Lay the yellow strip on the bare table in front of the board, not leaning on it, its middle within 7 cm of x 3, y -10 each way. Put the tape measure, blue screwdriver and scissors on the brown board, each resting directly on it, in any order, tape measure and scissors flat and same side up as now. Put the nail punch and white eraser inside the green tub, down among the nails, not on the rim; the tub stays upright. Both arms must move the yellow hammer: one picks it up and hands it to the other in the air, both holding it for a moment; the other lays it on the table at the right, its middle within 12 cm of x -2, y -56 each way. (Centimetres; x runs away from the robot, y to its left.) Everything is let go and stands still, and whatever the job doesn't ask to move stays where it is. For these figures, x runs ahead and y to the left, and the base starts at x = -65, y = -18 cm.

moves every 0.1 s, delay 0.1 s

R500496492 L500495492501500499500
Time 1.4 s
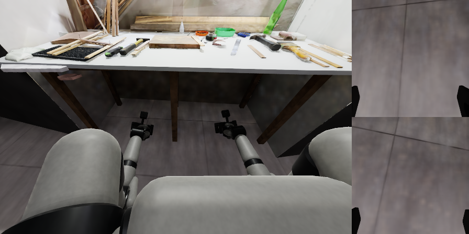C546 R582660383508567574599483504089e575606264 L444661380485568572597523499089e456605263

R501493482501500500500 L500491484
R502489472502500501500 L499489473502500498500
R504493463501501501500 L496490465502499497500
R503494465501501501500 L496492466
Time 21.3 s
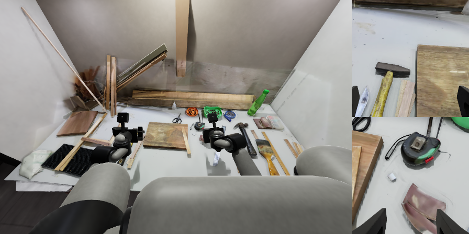C546 R538640352489571570599499517043e571611244 L443624347500549587600499500089e438600222

R448515510492495500500
R453514510493496499500
R457514509494497499500
R472514506495497499500
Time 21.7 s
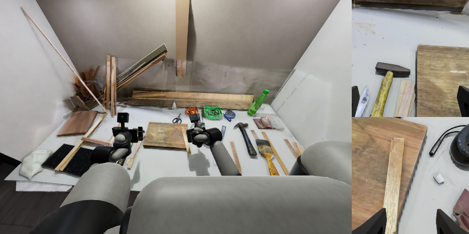C546 R518648355484578561597501524043e559612253 L443624347500549587600499500089e438600222

R486514503495497499500e482497508
R498509503497498498500e488498502
R497502501
R498501498
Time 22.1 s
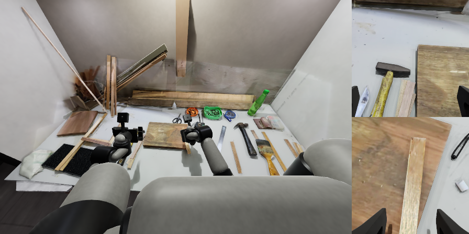C546 R515651357484580558596500526043e553611256 L443624347500549587600499500089e438600222

R499502498
R500502498
R499501498
hold
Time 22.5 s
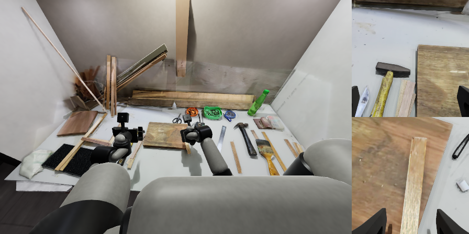C546 R515651356484580557596500526043e553611256 L443624347500549587600499500089e438600222

hold
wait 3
R499500503
R498501505
R498500507
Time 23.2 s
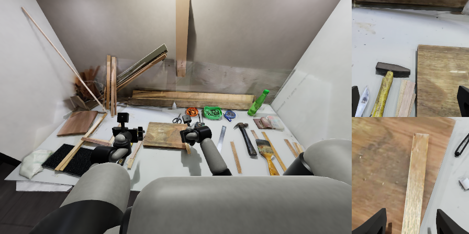C546 R514654356484582555596501527043e551611257 L443624347500549587600499500089e438600222

R498497510e487498501
R499497511e484498500
R500500500500500500500
R500500500500500500500
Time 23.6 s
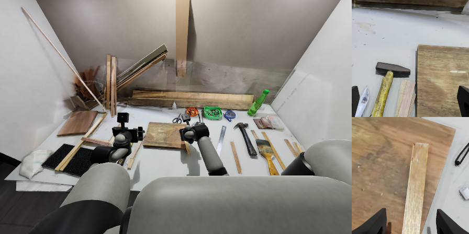C546 R513653359484581557596500527043e549611257 L443624347500549587600499500089e438600222

R502498502
R501496503
R501497502
R500497505
R499498508
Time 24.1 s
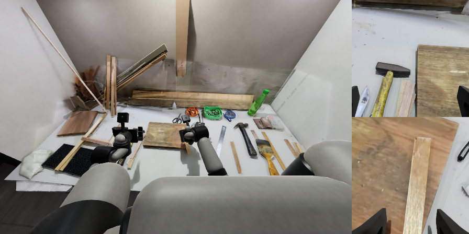C546 R513655358484582556596500527043e548611257 L443624347500549587600499500089e438600222

R499497509
R499497510502501501500e493497502
R499499509e493498502
R499500507
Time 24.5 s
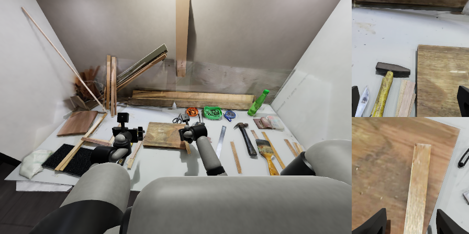C546 R513655361484581557596500527043e547610259 L443624347500549587600499500089e438600222

R499504503
R501504503
R501502503
R501502503
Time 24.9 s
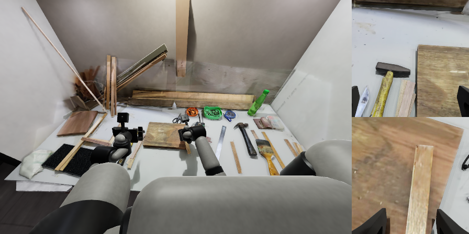C546 R512657361484581557596500527043e546610259 L443624347500549587600499500089e438600222

R501501503e504499501 Le500499501
R501502502
R502502502
R503502503
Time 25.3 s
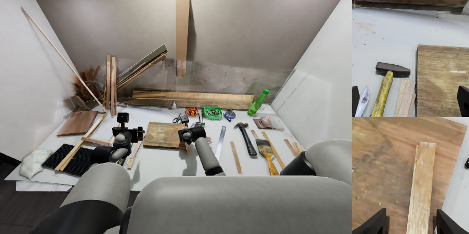C546 R512659361484581557596500527043e546610259 L443624347500549587600499500089e438600222

R503502502
R502501502
R501501502
R502501502
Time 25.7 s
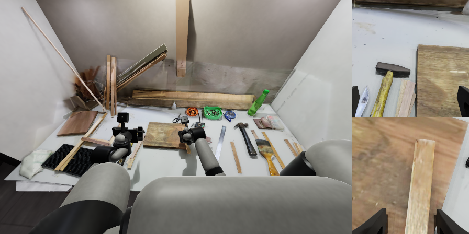C546 R512661361484581557596500527043e546610259 L443624347500549587600499500089e438600222

R502501502
R502500502
R501500502
R501500502
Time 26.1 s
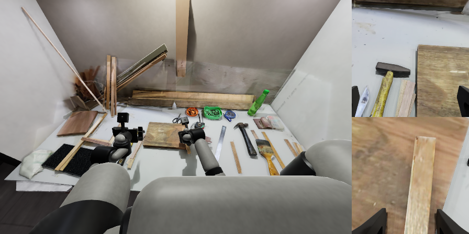C546 R512662361484581557596500526043e546610259 L443624347500549587600499500089e438600222

R502501502
R502500503
R502500502
R501500502
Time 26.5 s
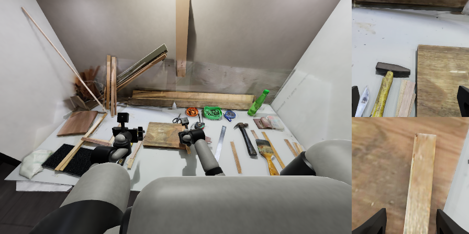C546 R512663361485581557596500526043e546610259 L443624347500549587600499500089e438600222

R502500502
R500500500
hold
hold
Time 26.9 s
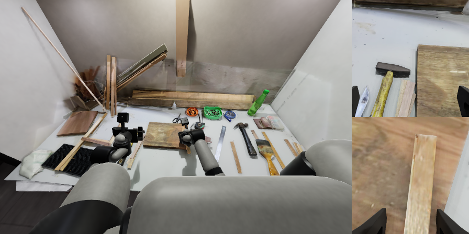C546 R512663362484580557596500526043e546610259 L443624347500549587600499500089e438600222

R501499500
hold
R500498501500500500468
R501498500500500500468
R501498500500500500481
R502498500500500499493
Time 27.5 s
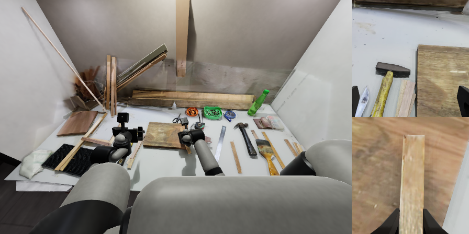C546 R512663362484580557596500527019e546610259 L443623347500549587600499500089e438600222

R502498500500500499492
R502499500500500500492
R502493500
R501487500
R499479500
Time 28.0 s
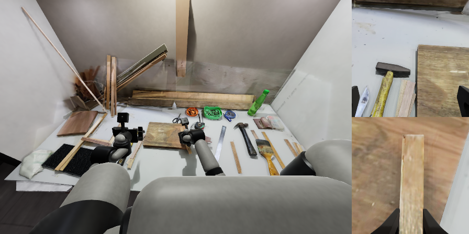C546 R513662361485581556596500526019e547610259 L443623347500549587600499500089e438600222

R497471501
R496473501
R497478502
R498487501
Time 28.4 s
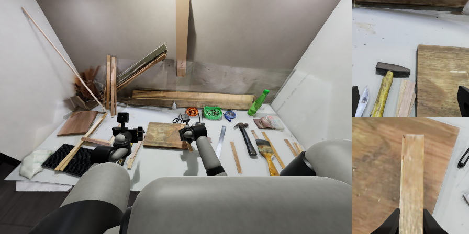C546 R514654361485581556597500526019e547610259 L443623347500549587600499500089e438600222

R496491502
R496495501
R496495501
R496495501
R496495501
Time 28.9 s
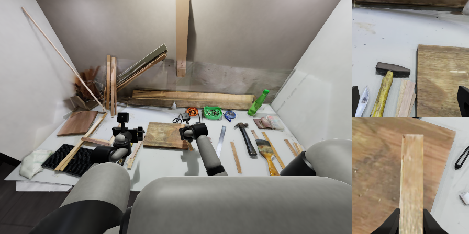C546 R513653361485581556596500526019e547610259 L443624347500549587600499500089e438600222

R498496501
R499497501
R499497501
R499497501
R499498500
R500498500
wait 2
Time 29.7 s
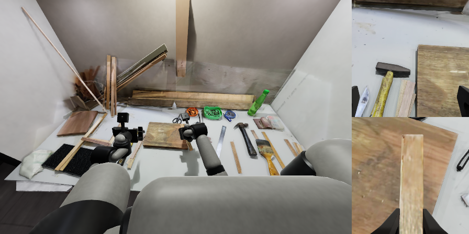C546 R513653361484581557596500527019e547610259 L443623347500549587600499500089e438600222

hold
hold
R495500491500496500490 L497505504496501501460
R490501483500492500490 L494511508492502501460
R481505468499484500490 L489520515485503501469e493500533
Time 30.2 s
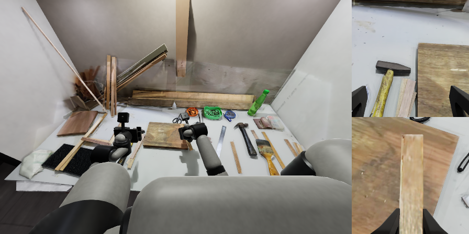C546 R509651358479580557594500534019e551611257 L442627348501557582600501499049e436600229

R478509457499480499490 L487526520480504502490e492498545
R475511449499476499490e533500481 L484528525479505502500
R474510448499475499490 L482528528478506502500
R475509448500475498490 L479531528477506503500
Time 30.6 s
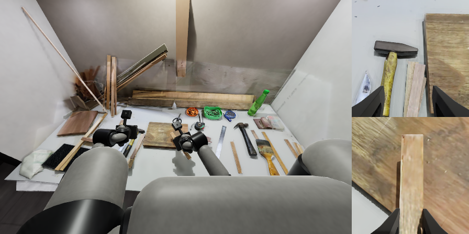C546 R498654340463580547580502560019e561611253 L437641355505578563600500492043e432596245

R475509449500475498490 L477529530478506504500e490468567
R478507455502476498490 L480524526480505504500e497466564
R479506458502477499490 L485520522481504503500
R487513471501484499490 L495513514485504501500
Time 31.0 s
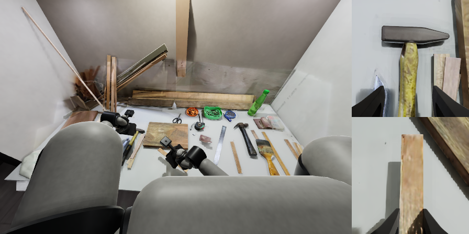C546 R485657317448580530552502585019e572608252 L429656364504595532599501483043e429585270

R495520485501491498490 L498507508490503501500
R502525496501496497490 L500501505496501500500
R502523498 L502500501
R502517500 L502500499
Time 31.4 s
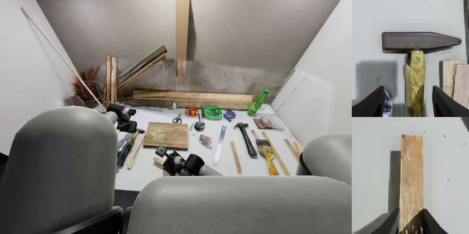C546 R484666315448581528547500588019e574607253 L428657366504596527598501481043e431579278

R502511501
R501505502
R501502501
hold
